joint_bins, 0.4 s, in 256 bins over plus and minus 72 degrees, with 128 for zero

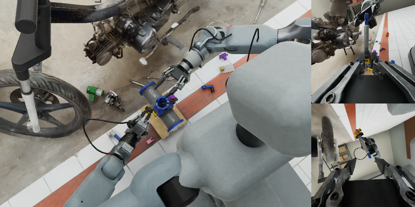R joints -23 38 -44 100 -121 -3 55, 285 54 424, -25 97 -9, -94 -21 27, 59. L joints 50 -1 47 -121 -22 -32 -6, 262 125 359, 45 -83 -32, -89 -40 -23, 11. Camera 48 229 1376, 21 -13 -97, -53 -84 0

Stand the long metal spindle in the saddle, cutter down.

147 141 123 126 99 134 135 152 126 128 126 133 99 130 154 0
